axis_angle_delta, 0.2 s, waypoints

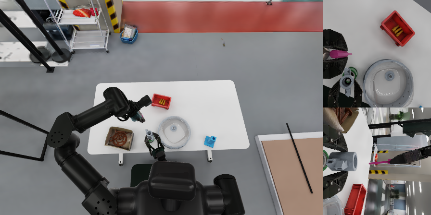R 360 99 113, 90 41 -12, 41 -91 0, 42. L 442 140 217, 14 -25 -96, -87 -49 0, 14. Camera 69 41 1227, 41 -2 -91, -2 -100 2

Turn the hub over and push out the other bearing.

right position: 0.0 0.2 0.4; rotation: 0.84 -0.52 0.12 0.5; gripper: 0.0
left position: 0.0 0.0 0.0; gripper: 0.0
